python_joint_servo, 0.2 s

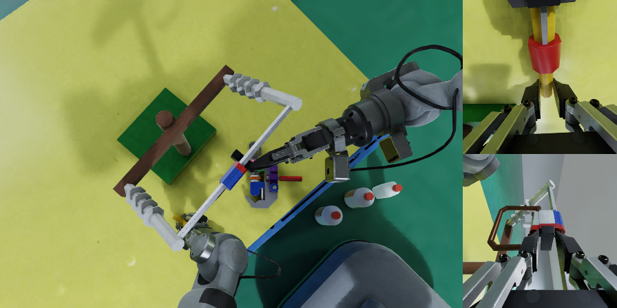R joints -115 -50 49 106 -4 18 56, 503 4 417, 35 93 8, -7 -6 100, 25. L joints -13 -52 77 -93 47 1 61, 557 191 17, 48 14 -87, -27 96 0, 16. Camera 463 91 957, 14 -13 -98, -67 -74 0
right.servo_j([-2.011, -0.879, 0.858, 1.851, -0.065, 0.317, 0.979])
right.gripper.move(0.025)
left.servo_j([-0.224, -0.901, 1.351, -1.629, 0.824, 0.012, 1.063])
left.gripper.move(0.016)

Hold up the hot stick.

left.servo_j([-0.228, -0.899, 1.349, -1.633, 0.823, 0.012, 1.065])
left.gripper.move(0.000)
